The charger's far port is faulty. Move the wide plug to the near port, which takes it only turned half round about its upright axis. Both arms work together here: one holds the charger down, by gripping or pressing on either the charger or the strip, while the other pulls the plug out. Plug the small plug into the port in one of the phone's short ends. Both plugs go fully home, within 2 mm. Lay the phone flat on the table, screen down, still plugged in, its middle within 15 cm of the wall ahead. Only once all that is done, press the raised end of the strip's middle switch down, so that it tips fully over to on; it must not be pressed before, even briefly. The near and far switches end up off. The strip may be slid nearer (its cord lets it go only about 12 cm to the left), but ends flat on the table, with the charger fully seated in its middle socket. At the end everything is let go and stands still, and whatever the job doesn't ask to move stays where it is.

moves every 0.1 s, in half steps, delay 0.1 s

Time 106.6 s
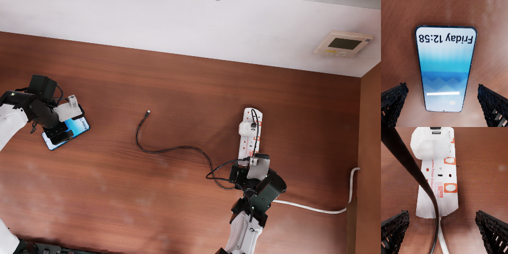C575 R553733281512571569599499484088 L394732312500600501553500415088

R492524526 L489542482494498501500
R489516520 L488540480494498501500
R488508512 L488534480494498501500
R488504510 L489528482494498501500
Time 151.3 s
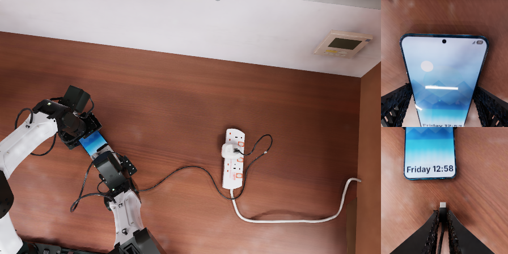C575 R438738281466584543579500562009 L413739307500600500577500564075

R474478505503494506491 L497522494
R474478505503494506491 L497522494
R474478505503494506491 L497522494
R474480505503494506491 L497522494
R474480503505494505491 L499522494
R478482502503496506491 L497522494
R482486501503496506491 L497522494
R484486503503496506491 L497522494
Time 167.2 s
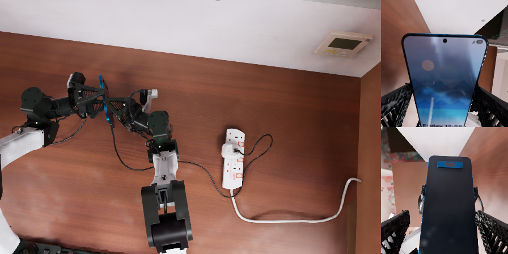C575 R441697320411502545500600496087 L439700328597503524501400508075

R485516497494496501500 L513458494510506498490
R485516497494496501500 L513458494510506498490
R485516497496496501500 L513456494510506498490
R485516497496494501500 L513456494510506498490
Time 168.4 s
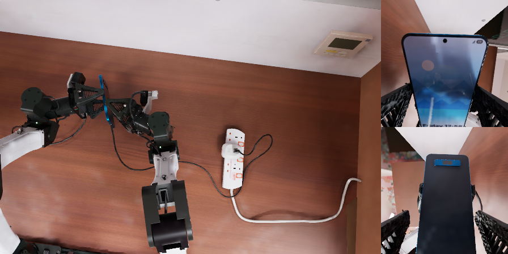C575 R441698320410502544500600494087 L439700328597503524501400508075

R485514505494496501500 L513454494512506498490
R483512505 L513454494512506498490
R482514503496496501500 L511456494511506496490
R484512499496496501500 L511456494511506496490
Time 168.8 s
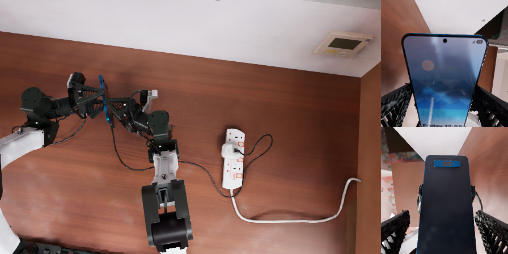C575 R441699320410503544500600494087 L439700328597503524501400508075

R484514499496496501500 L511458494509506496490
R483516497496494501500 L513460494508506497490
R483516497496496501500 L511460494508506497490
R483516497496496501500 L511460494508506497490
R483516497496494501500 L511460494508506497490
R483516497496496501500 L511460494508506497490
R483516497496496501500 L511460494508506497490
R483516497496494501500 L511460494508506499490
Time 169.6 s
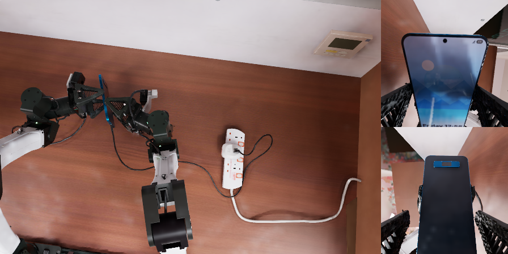C575 R441698320410503544500600494087 L439700328597502524501400507075

R485516497496494501500 L509466494508504499490
R492514499 L498478502506500499490
R492518499494498501500 L493488505
R494518499494498501500 L493488507
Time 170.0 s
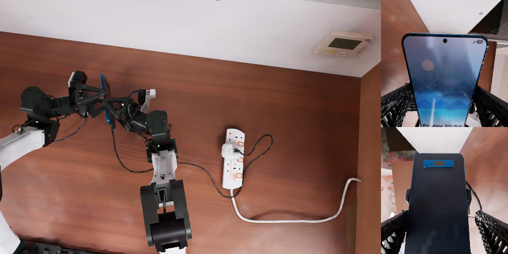C575 R440698320410502543500600495087 L442697327598501521500400505075

R494520499494496501500 L493488507
R494520499494496501500 L493488507
R494520499494496501500 L495490505
R494520499494498501500 L493490505
R494520499494498501500 L493490505
R494520499494498501500 L493490505
R494520499494498501500 L495490505
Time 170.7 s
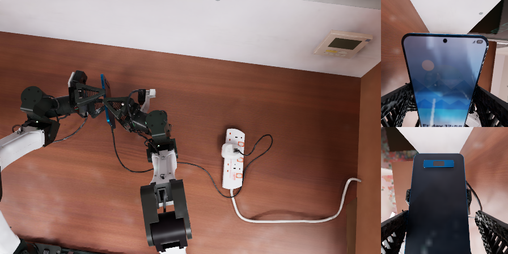C575 R440698320410502543499600495087 L442696327598501521500400505075

R494520499494498499500 L493490505
R497514494494498499500 L495490505
R501510492494498499500 L495490505
R502506487494498499500 L493490505
R505502485494498499500 L495490505
R505502485494498499460 L495490505
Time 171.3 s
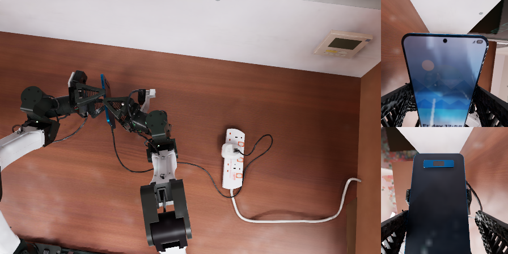C575 R440698320410502543499600494087 L442696327598501521500400505075

R505502485496498501460 L495490505
R506514487494498499460 L493490507
R506516487492498499460 L493492507
R504514487494498499460 L493492507
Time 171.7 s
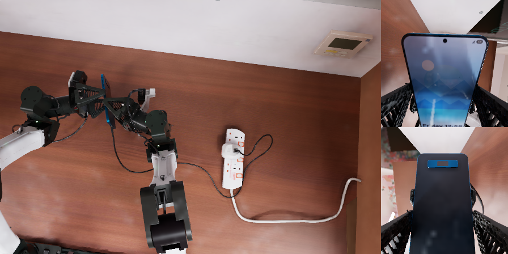C575 R440696320410501543499600495076 L442696327598501520500400505075

R504514487494498499490 L493492507
R504514487494498499490 L493492507
R506514487494498499490 L493492507
R504514487494498499490 L495492507
R504514487494498499490 L497492505
R504514487494498499490 L499492504
R504514487494498499490 L499492504
R504514487494498499490 L499492504
R502514489494496499490 L497492507
R500514490494496501490 L497492507
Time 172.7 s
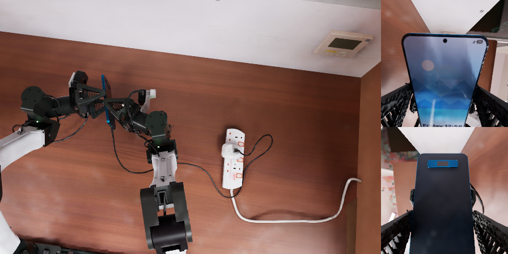C575 R440696320410502544499600495076 L442696326598501519500400505075

R498514490494494501490 L497492507
R498514490494494501490 L497492507
R498514490494494499490 L497492507
R496514491494494499490 L497492507
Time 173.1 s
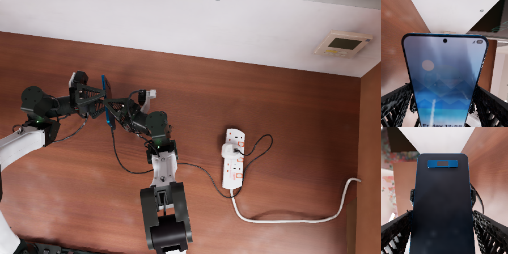C575 R440696320410502544499600495076 L442696326598501519500400505075

R496514491494494501490 L497492507
R498514490494494501490 L497494507
R498514490494494499490 L497494507
R496514491494494499490 L497494507
R496514491494494501490 L497494507502496500514
R498514490494494501490 L497494507502496500514
R498514490494494499490 L497494505502498500512
R497510492496494501490 L497502505
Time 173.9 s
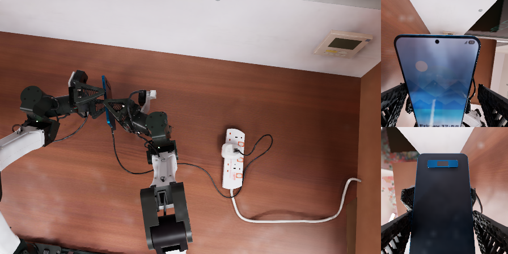C575 R440697319410502544499600494076 L442695326598501519500400504088

R497510492496494501490 L497502505
R497510492496494501490 L497502505
R497510492496494501490 L469502499
R497510492496494501490 L442502494
R497510492496496501490 L419502488
R502514498494498499490 L400506485
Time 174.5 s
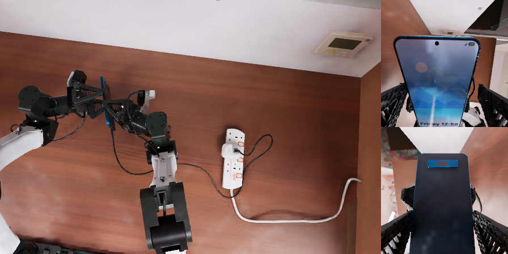C575 R439696318409501542499600496076 L440694325599500517499400504088

R521522517494504487490 L394510484498492500500
R541530535498508476490 L399514479496494501500
R543494549523506469490 L436554461480506502500
R539462560540502464490 L465590453468514502500
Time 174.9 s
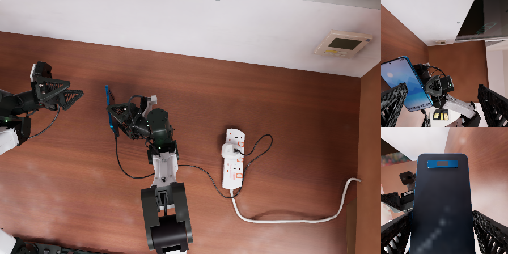C575 R441707317409516539507597477076 L421683329596496527499401488088

R537444569550500461490 L484596456464516502500
R537442573553498458490 L491590459466514502500
R542444576557498455490 L496584464470512501500
R545452579556498451490 L502578465474510501500
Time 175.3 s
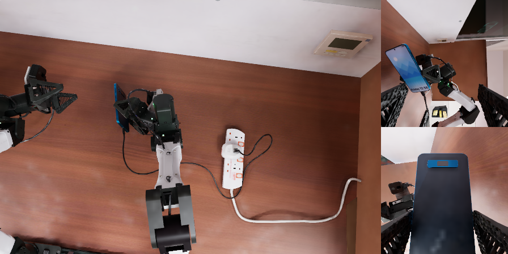C575 R447710322414534538527594478076 L417685327597497525499400491088

R549466581552498450490 L506576466474510501500
R551480582547496447490 L506576466473510499500
R553488580543496446490 L507576468473510499500
R555488580543496446490 L507580468469510499500
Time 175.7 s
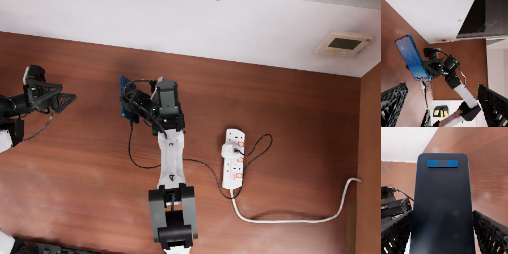C575 R453711328423550539550586488076 L416684326597497525499401489088

R557486579543498446490 L507586470465510500500
R558486577541498444490 L507584470467510500500
R562490572537498445490 L507582470469510499500
R564492572537498445490 L507582470469510499500
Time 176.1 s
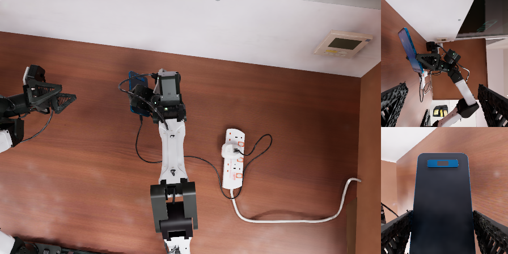C575 R460715334437565542571571497076 L416684326597497525499401490088

R567494569535498443490 L507584470469510499500
R569496567533500443490 L507584470469510499500
R570496565531500444490 L507584472467508500500
R570496563528500442490 L507586472467508500500
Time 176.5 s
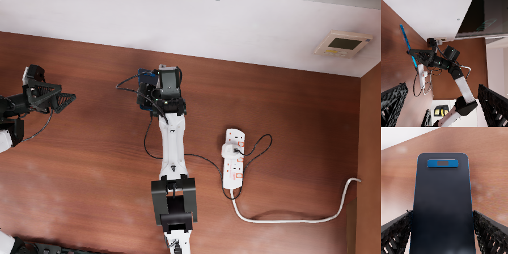C575 R468720339454576547587550503076 L416684326597496524499401488088

R572496560528500442490 L507586472467508500500
R572496560528500442490 L507586472467510500500
R572500560528502442490 L507586472467510500500
R570504565528502442490 L507584472467510500500
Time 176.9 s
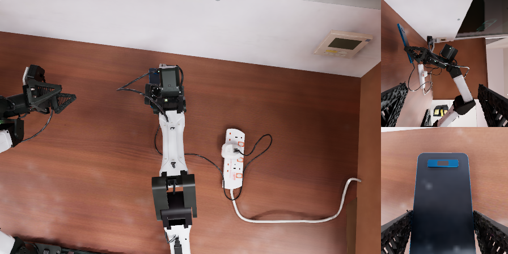C575 R477726343475583550596525507076 L416684326597496524499401489088

R556512561524502455490 L507584472467508500500
R540516554519502468490 L505584473467508500500
R527508548517502479490 L507584472467508500500
R519496547518502485490 L507584472467510500500
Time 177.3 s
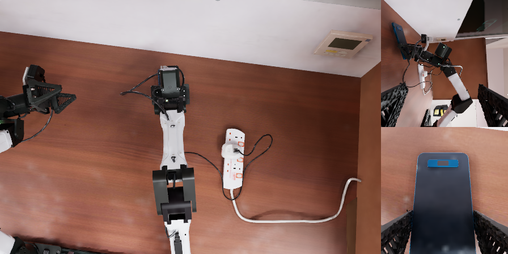C575 R483735347490584553599507509076 L416684326597496524499401489088

R515482548519500491490 L505584473469508499500
R512486543517502493490 L507584472469508499500
R509488539515502493490 L507586472467508500500
R508494535513502494490 L507586472467510500500
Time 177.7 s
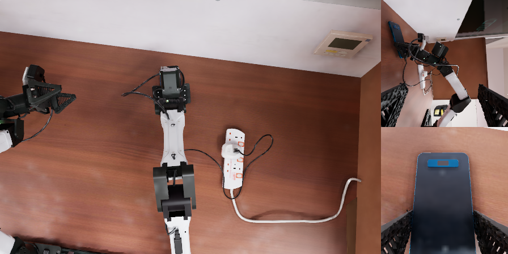C575 R484738349492583555599504509076 L416684326597496524499401488088

R510498533511502496490 L507586472467510500500
R510504533511502496490 L507586472467508500500
R507508529509502496490 L505586473467508500500
R509508525508502497490 L505586473467508500500
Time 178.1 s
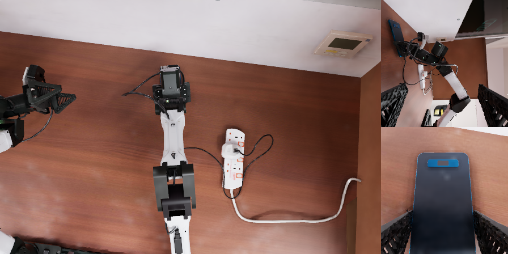C575 R484738350492581557600503509076 L416684326597496524499401489088

R508506523507502495490 L507586472467510500500
R508508523508502497490 L507586472467510500500
R508508523506502497490 L507584472467508500500
R508506521506502497490 L505586473467508500500
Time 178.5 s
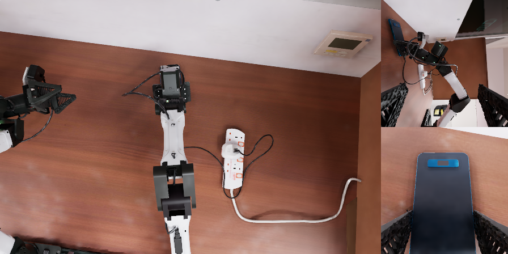C575 R484738351492581558600503510076 L416684326597496524499401489088

R507506519506502497490 L505586473467508500500
R509506519505502495490 L507586472467508500500
R509508519505502495490 L505586473467508500500
R507508519505502495490 L505586473467510500500
R507506519506502497490 L507584472467510500500
R507506519506502497490 L505584473467508500500
R507508519 L505584473467508500500
R507508519504502497490 L505584473467508500500
R507506519504502497490 L505584473467508500500
R500500500500500500490 L500500500500500500500
L500500500500500500500
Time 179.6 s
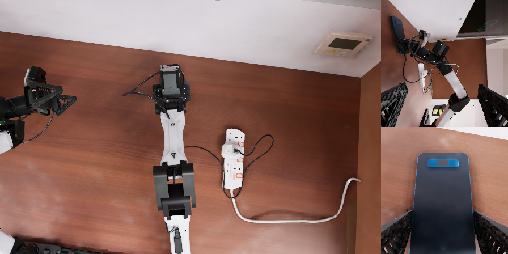C575 R484738351492581558599502510076 L417686325597497524499400492088

hold
hold
hold
R502500502500502500514
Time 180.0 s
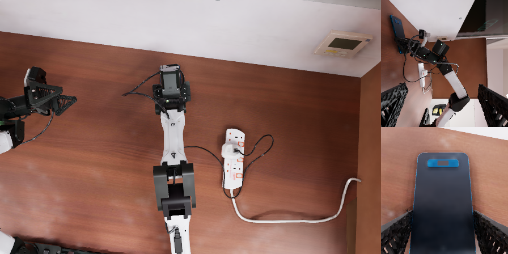C575 R484738351492581558599502510076 L417685325597497524499400491088

R502500500500502500513
R501470492500502500511
R499442482
R504412467
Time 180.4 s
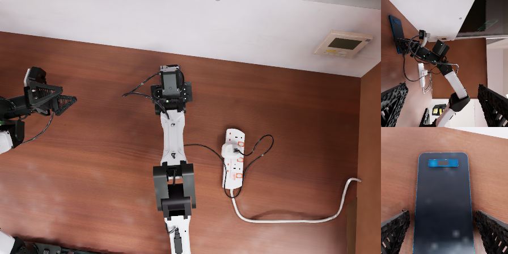C575 R484738350492582557599502510087 L417685325597497524499400491088

R510380464508504501500
R524368441514508500492
R539368422518510499492
R554390403516512499489
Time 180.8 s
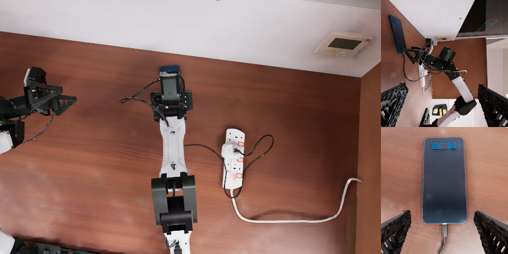C575 R486729337493585553599502510082 L417685325597497524499400491088

R567412395514516498492
R572428390512516498489
R567430388512516498492
R568428390513516496489
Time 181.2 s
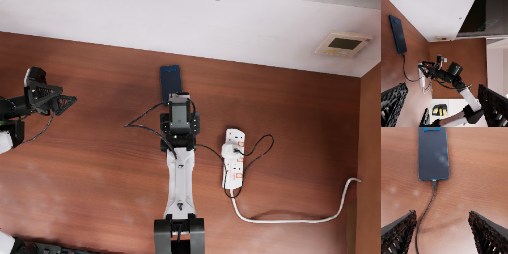C575 R494719315496584554600503504067 L417685325597497524499400491088

R568426392513516496492
R568428392513514496489
R567434388511514494492
R572444392509510494484
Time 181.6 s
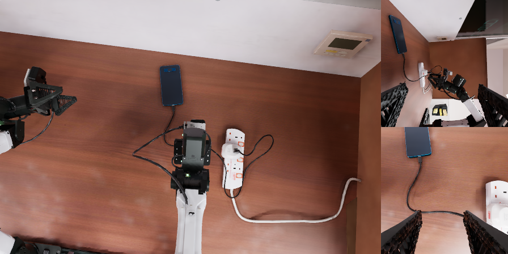C575 R505712293501583555600502494053 L417685325597497524499400491088

R579450398509508494487
R593464420507502495480
R603474439505496495486
R610486454504490497479
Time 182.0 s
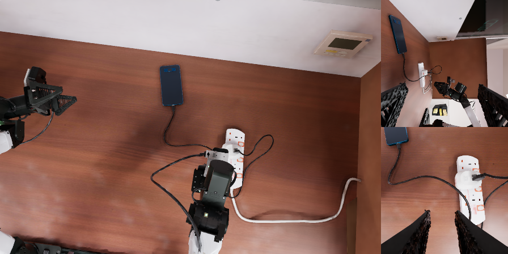C575 R520707274508583555599501484028 L417685325597497524499400491088

R608492458504486497485
R598504489506482509489
R589516519505480519495
R569520559510480531494
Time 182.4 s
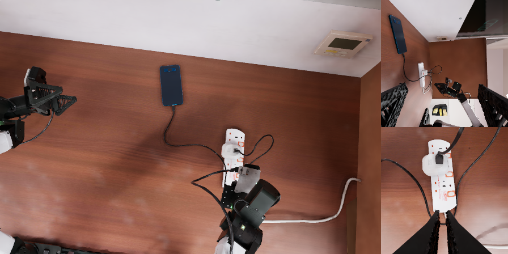C575 R539711264504586550598506481004 L417685325597497524499400491088

R553520580515484536500
R532520586515488530500
R520520578516492522500
R512514567516494511500
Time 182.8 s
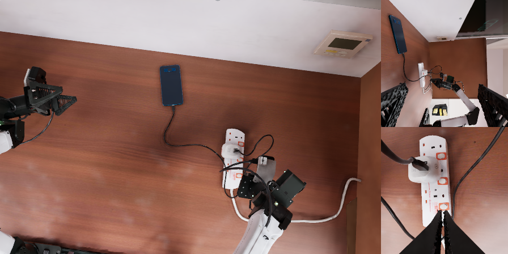C575 R546721271484586549596526486000 L417685325597497524499400491088

R511508561515496503500
R508502554512498500500
R505500550510498498500
R506496544508498499500
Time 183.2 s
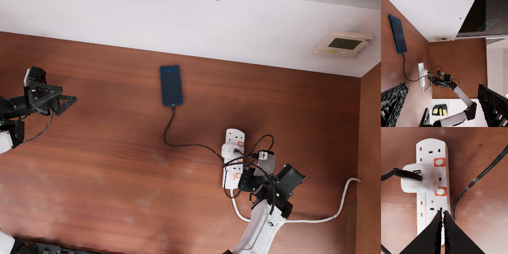C575 R546726276481584551595529487000 L417685325597497524499400491088

R507494537508498499500
R508490533508498499500
R510484531510498498500
R510484531510498498500
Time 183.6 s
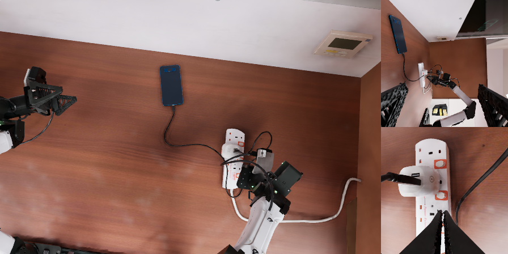C575 R546728278480584551595530487000 L417685325597497524499400491088

R510484531510498498500
R509484529508498499500
R509484529508498499500
R509484529508498499500
R509484529508498497500
R509482529508498497500
R509482529508498497500
R509482529508498497500
R509482527508498497500
R511482527508498497500
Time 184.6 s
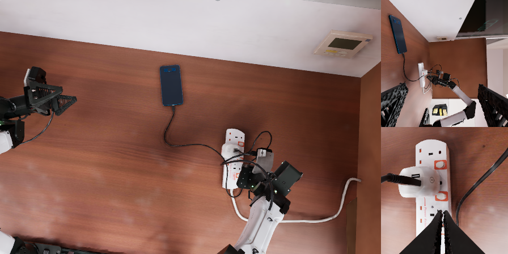C575 R546728278480583552595530488000 L417685325597497524499400491088

R510486525508500499500
R510486523508500499500
R510486521508498499500
R508486521506498499500
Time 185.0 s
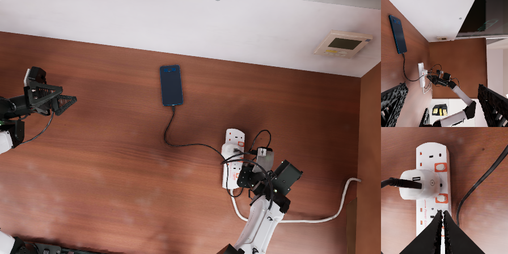C575 R546727279480583552595530488000 L417685325597497524499400491088

R508486521506498499500
R510486521506498497500
R507488519506498497500
R507488519506498497500
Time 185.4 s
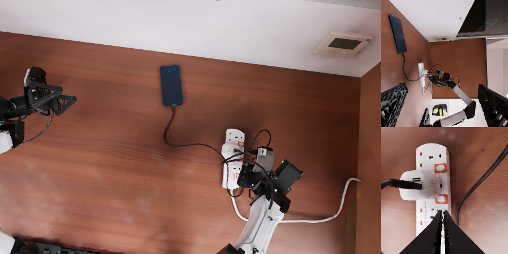C575 R546727279480583552595530488000 L417685325597497524499400491088

R507488519506498499500
R507488519506498499500
R507488519506498499500
R507488519506498497500
R507488519506498497500
R505488515
R505490515
R507490515
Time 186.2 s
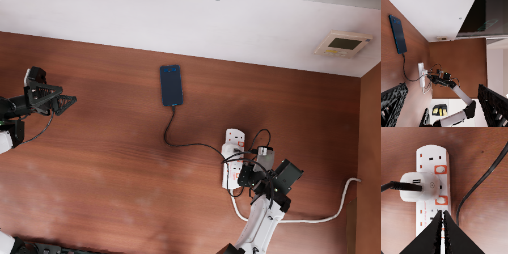C575 R546727280480583553595530488000 L417685325597497524499400491088

R507490515
R504490513
R504490513
R504490513
R504490513
R504490513
R504490513
R504492509
R501496506
R501500504
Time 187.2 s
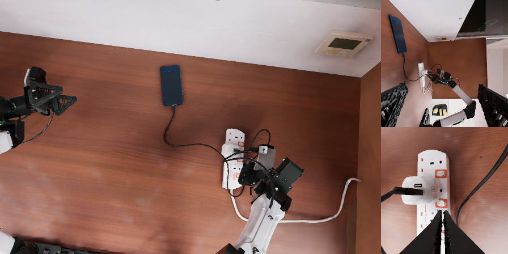C575 R547726281481582554595529489000 L417685325597497524499400491088

hold
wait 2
R497510509
R495522515
R490532514
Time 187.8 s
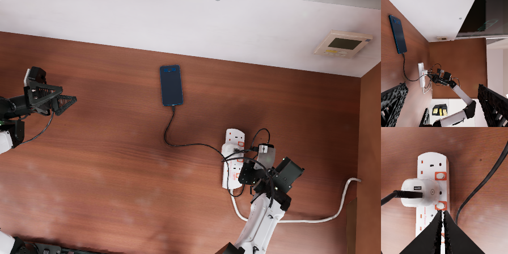C575 R547726282481581555595528490000 L417685325597497524499400491088

R487538506
R487540496495502505500
R488544488493502505500
R489544484493502505500
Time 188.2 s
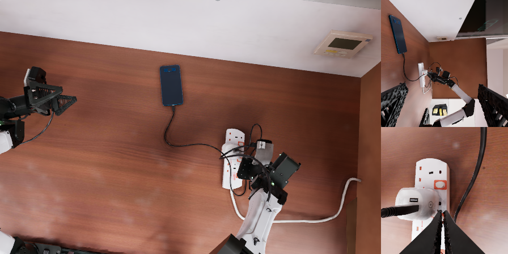C575 R547729286482580557596528491000 L417685325597497524499400491088

R487542482493502505500
R487534482493502505500
R486528480491502506500
R486526478491502506500
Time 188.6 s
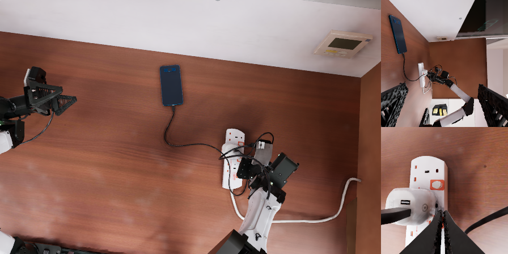C575 R547732287482580557596528491000 L417685325597497524499400491088

R486526478491502506500
R489500473491502506500
R492472467491502504500
R504446453494502501514
R520422444499502494506
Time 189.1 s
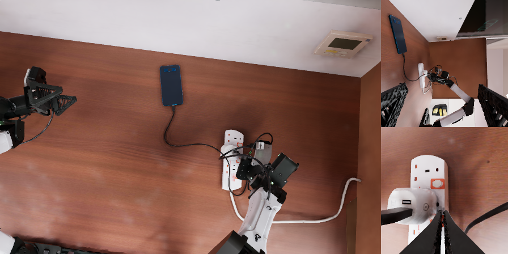C575 R545731284479582554595531490002 L417685325597497524499400491088

R540408438508502486516
R552400436511500482513
R547412443513498481529
R538424453511496484521
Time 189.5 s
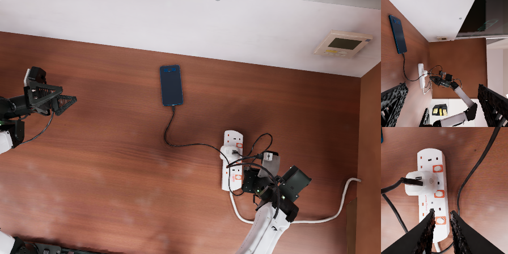C575 R549720274481583553594530487025 L417685325597497524499400491088

R529436456510496486529
R529438456510496486520
R527438459510498486525
R526440463510498486516
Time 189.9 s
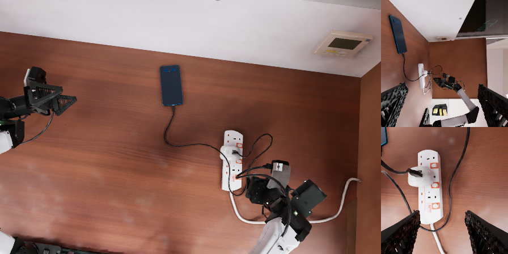C575 R553712267483582555595528488063 L417685325597497524499400491088

R521448468508498486517
R517454473508498488510
R514462477506498489508
R511468482506498491500
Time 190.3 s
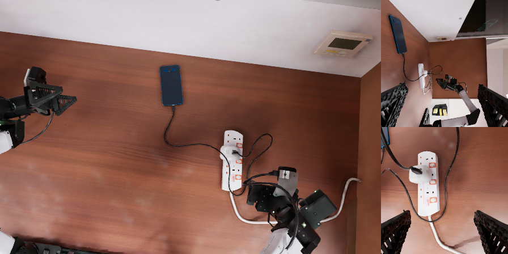C575 R556708263486581556596525488085 L417685325597497524499400491088

R508472486504498491500
R506474489505500493500
R506476491505500493500
R504478489503500493500
